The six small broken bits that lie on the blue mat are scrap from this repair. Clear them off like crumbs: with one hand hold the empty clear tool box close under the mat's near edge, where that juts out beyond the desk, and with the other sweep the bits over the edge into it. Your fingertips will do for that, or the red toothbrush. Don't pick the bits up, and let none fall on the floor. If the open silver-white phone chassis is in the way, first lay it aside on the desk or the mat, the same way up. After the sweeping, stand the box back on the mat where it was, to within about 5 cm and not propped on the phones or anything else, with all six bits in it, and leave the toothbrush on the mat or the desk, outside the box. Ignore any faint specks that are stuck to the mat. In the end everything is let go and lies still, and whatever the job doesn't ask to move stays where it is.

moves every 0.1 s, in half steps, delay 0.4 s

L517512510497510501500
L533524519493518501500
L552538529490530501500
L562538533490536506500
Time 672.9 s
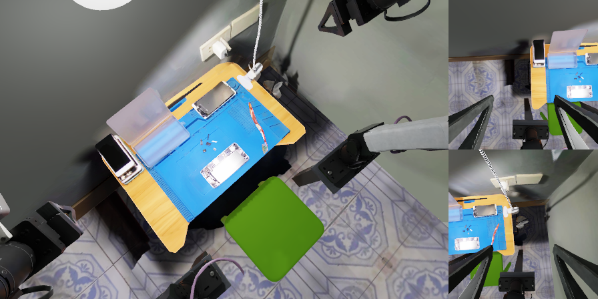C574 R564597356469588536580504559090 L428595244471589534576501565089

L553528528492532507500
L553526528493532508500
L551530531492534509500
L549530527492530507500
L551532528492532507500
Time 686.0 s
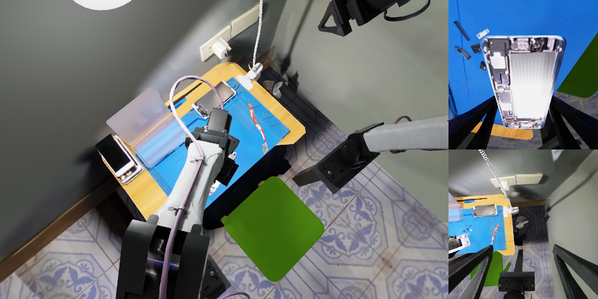C574 R564597356469588536580504559090 L496662280496600498586502449075

L458474488509438500490
L457476492509438500490
L459478495508438502490
L461478496510438503490
L465480497510438503490
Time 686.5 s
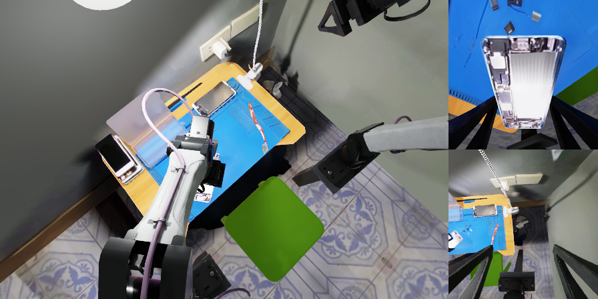C574 R564597356469588536580504559090 L488662275497600494599502483075

L468482496510438503490
L470484499510436503490
L474486501510436503490
L477490503510440503490
L478494506510442503490
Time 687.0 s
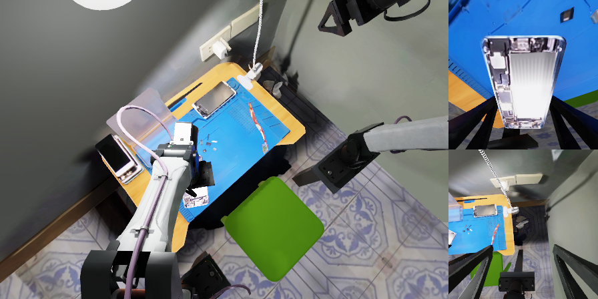C574 R564597356469588536580504559090 L480663272498600493597503522075

L483496509510452503490
L485500510510460503490
L490504510510472503490
L491506511507482504490
L491502511507488504490
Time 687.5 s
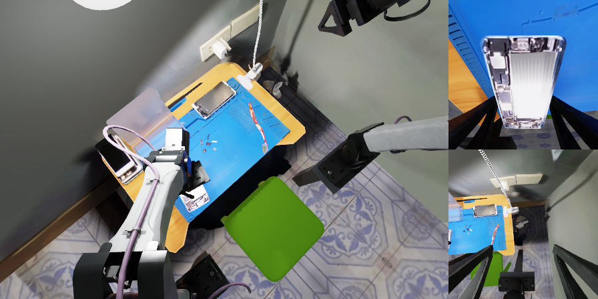C574 R564597356469588536580504559090 L476666270499600493584504554075

L491504511505492503490
L492508507503494504490
L492508502501494503490
L492508502501494503490
L492508502501494503490
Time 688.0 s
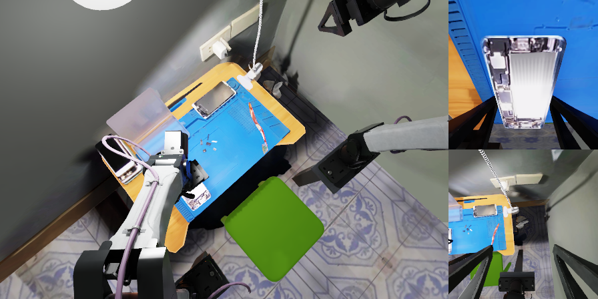C574 R564597356469588536580504559090 L476668271500600496577502563075

L491504504503494504490
L492502502
L493502501
L493502501
L492502502
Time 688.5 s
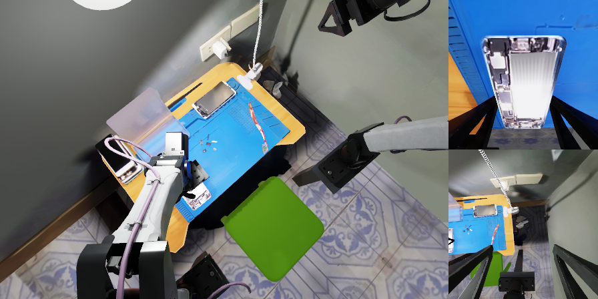C574 R564597356469588536580504559090 L476670271500600496577502564075

L491502500
L491502500
L493502501
L493502501
L491502500
L491502500
L493502501
L493502501
L491502500501496503515
L491502500501496503515
L491502500500496504511
L482506495498496508500
L482506495498496508500
L483506493498496508500
L483478493495496509500
L483450493495496509500
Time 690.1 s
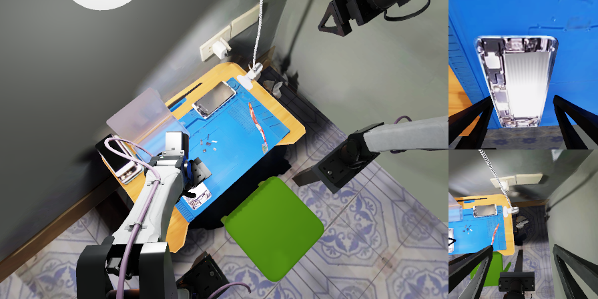C574 R564597356469588536580504559090 L477670272503600498577499564088

L483408509500496509500
L483370527501496510500
L481378558511496513486
L479410571514496517486
L478448568512496520492
L480472539504494518500
L481484549504496518487
L483482564508496518487
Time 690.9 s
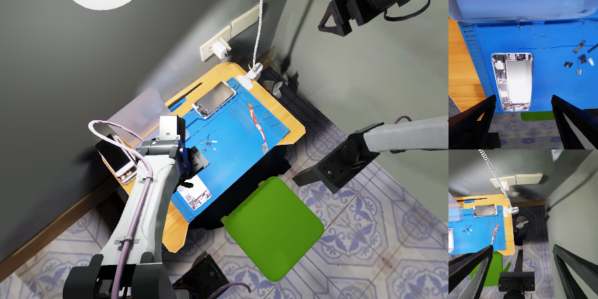C574 R564597356469588536580504559090 L476656280501600502576498565079

L481480588514496520493
L482478568514496517500
L483478571514496517487
L481476579515496518487
L480476597518496521493
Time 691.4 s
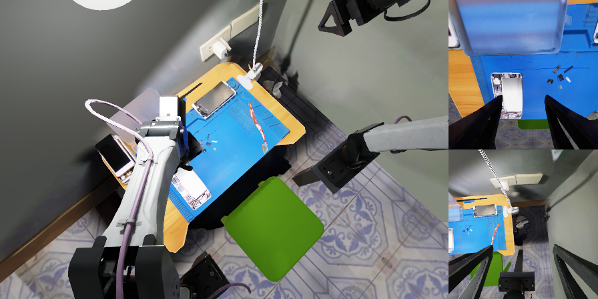C574 R564597356469588536580504559090 L474653289495600505576501565062

L485480572514496517500
L481488570514496517490
L478492568514496517490
L476494576515496518494
L477494565514496515500
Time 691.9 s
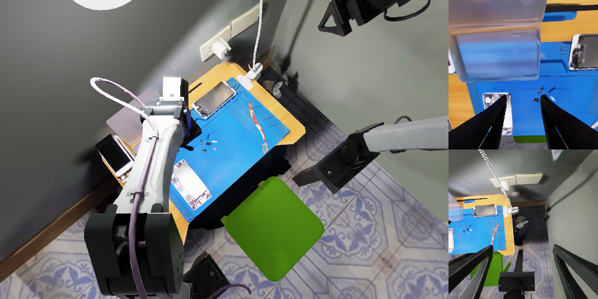C574 R564597356469588536580504559090 L472653305487598513575501566050

L476496551513496514500
L477496540510496510500
L476498535508496509500
L477498533508498509500
L479496529508498509500
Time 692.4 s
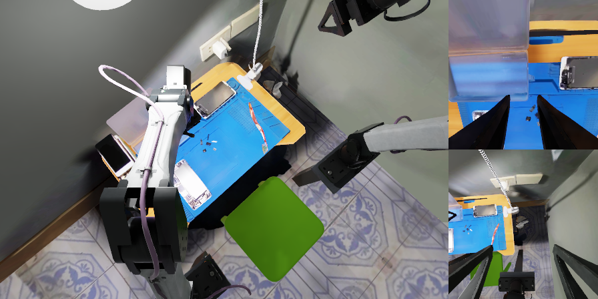C574 R564597356469588536580504559090 L470656315482597517575502566040

L477494528508498509500
L474492529508498509500
L473492531508498509500
L473490528507498508500
L476484523507496508500
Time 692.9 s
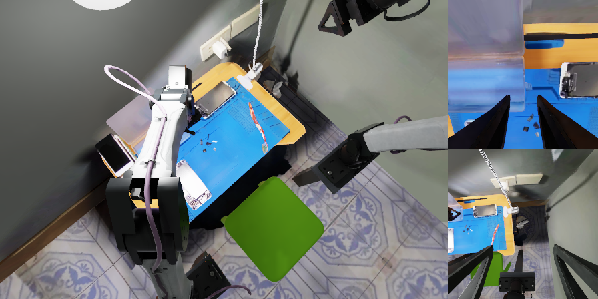C574 R564597356469588536580504559090 L470660318482597517575502566040

L478482520507498508500
L481478517507498508500
L481478517507498508500
L481478517507498508500
L481480517507498508500
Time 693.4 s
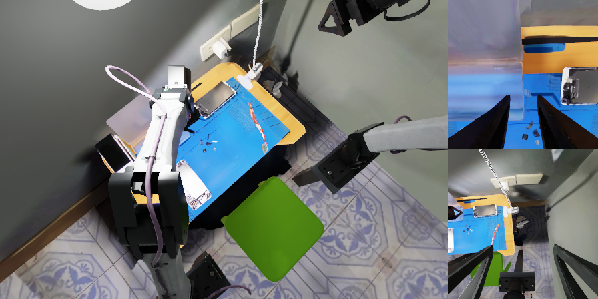C574 R564597356469588536580504559090 L469662320481597518575502566040

L481478517507498508500
L481478517507496508500
L481478517507496508500
L481478517507496508500
L481478517507496508500
L481480517507496508500
L483482514505498507500
L488492505
L490496501
L492496502
L493496501
L493496501
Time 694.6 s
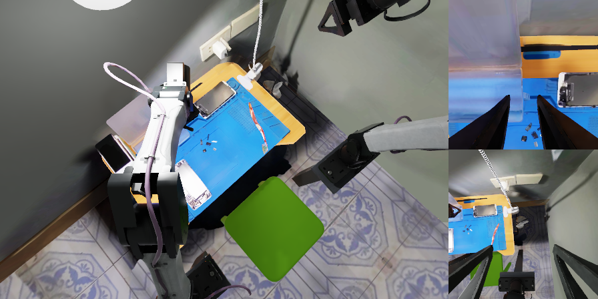C574 R564597356469588536580504559090 L467660322479596520575502566040

L493496501
L493496501
L493496501
L495496502
L496496503
L499496502
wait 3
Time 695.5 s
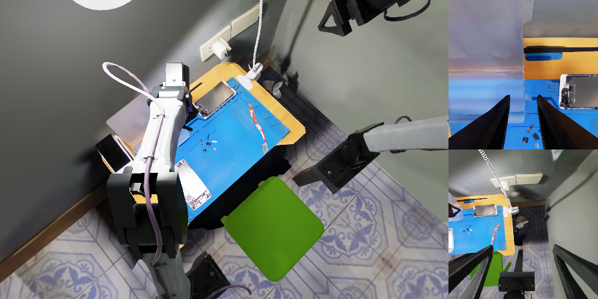C574 R564597356469588536580504559090 L467660322478595520574503567040

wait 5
L499506506
L497516510501498498500
L496528511
L495538513500496500500
L496542511
L497534510
L497526510
L494522510
L495522509
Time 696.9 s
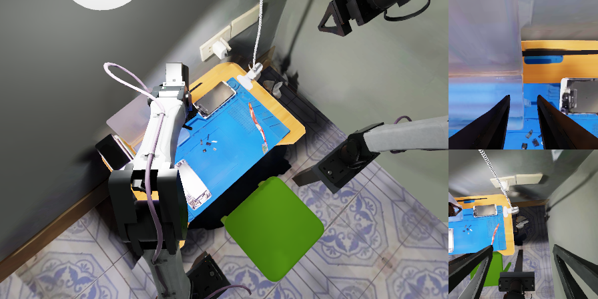C574 R564597356469588536580504559090 L466662324478595521574503567040

L494524506501496498495
L496524503500496500495
L499520502
L500516500
L500514500
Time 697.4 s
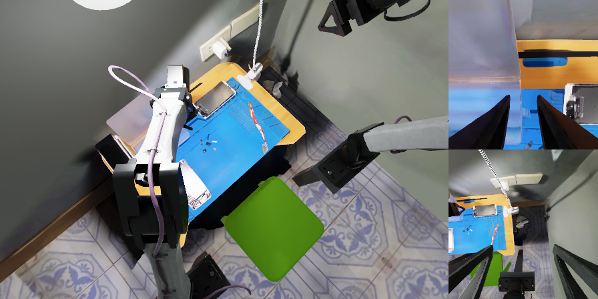C574 R564597356469588536580504559090 L465666325477595521574503567040

L501514498
L501514498
L501514498
L501514498
L501514498
L501512498
L501508498
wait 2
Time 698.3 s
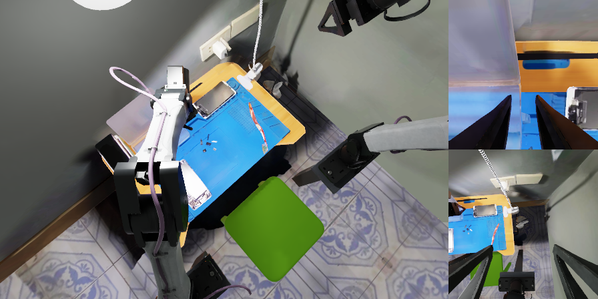C574 R564597356469588536580504559090 L465667326477595521574503567035

hold
L501502498499498497464
L501502498499500497464
L501502498498500499485
L505506498
L505506498
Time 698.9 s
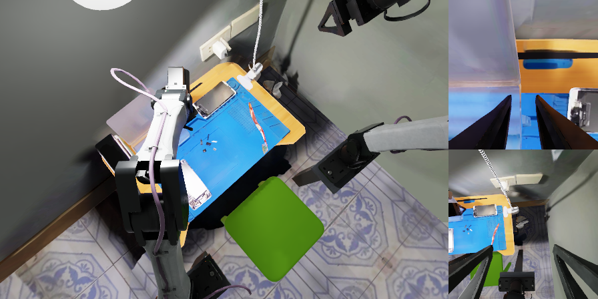C574 R564597356469588536580504559090 L465669326477595520573503568025

L505508498
L505508498
L505508498
L505508498
L505508498
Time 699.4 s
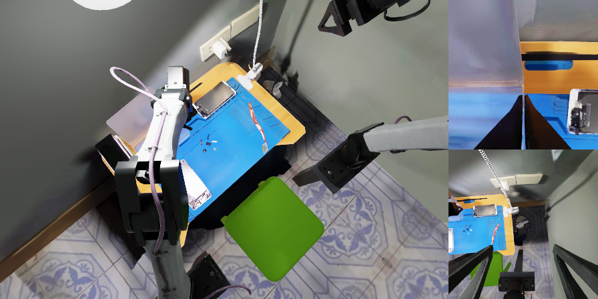C574 R564597356469588536580504559090 L464668326475595520573504568002

L505508498
L505508498
L505508498
L505508498
L504506497
L504506497
L503506499
L504506497
L504506497
L504506497
L503506499
L504506497
L503506499
L506490497496502503498
L509474496493504508498
L520456484491514511498
L531436474489522515498
L547430458493538512498
L556418445499550511498
L555410439504558509498
L553406450509562508498
L551416462514564508498
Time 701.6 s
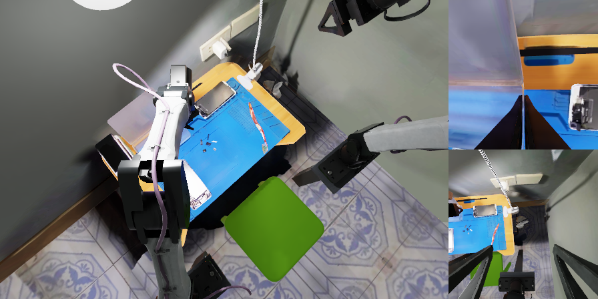C574 R564597356469588536580504559090 L467668324475595516576509565002

L551432462515566506498
L552442456515566506498
L552444456515566506498
R482510495500490504500 L551444458518566505498
R466520488501482507500 L550444459518566505498
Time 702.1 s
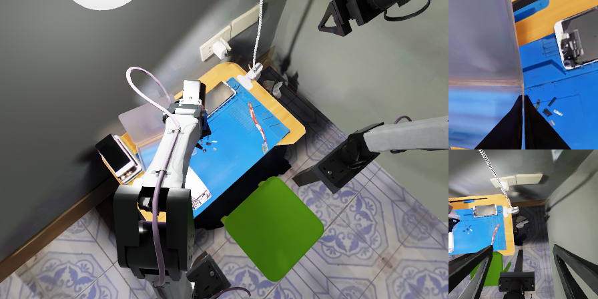C574 R564597356469588536580504559090 L478663309481596518592511537002

R443534479501468514490 L547446458519564504498
R425536474504458518490 L542450457518564505498
R434520479505464519494 L534452473516550504498
R427516482509460521494 L532454472516550504498
R421518481508458523494 L533458466517552503498
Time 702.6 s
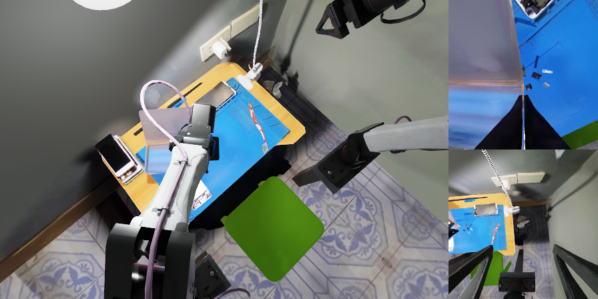C574 R563600355468588534579505562088 L487661295491597524600509502002

R431518480507462520500 L527460465516544504498
R428518478506460522493 L531460462517548503498
R422520479507458525493 L532460463517550503498
R431518480506462522500 L528462467517544503498
R426522477505460524493 L529464461515548502498
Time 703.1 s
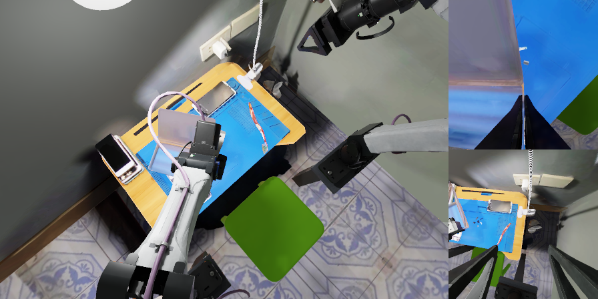C574 R551608350454586524562512577075 L493660285499597526596508474002

R419526477505456524493 L530464455515550502498
R429524479504462521500 L524468461515544502498
R426528477504458521493 L527468456515548502498
R422526475505456524493 L527470451515550502498
R432522478504460521500 L525472456512544502498
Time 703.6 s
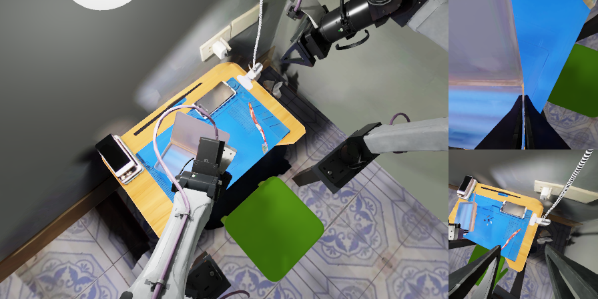C574 R539613346441580514543516589064 L497660275507596526587507452002

R428528473503458523494 L527472456512548502498
R424528471502456524494 L528474454512550502498
R433522472503462523500 L523478455511544501498
R430526470502458522493 L524480454509548500498
R426526468502456524493 L527480456509550500498
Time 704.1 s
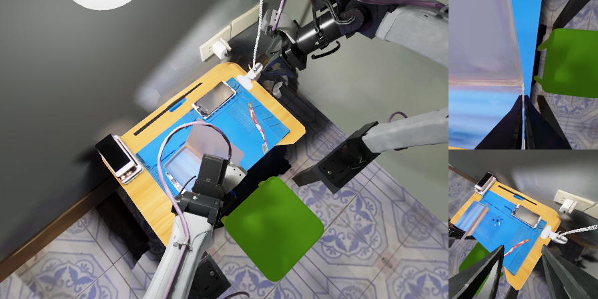C574 R527621342433574499520519596055 L501659265514596526573507432002

R436522471503460523500 L524482461509544500498
R433524469502458524493 L526480457509548500498
R429520467503456527493 L527480456510550499498
R437516469502462524500 L523480463510544499498
R430516470502458524493 L525482459510548499498
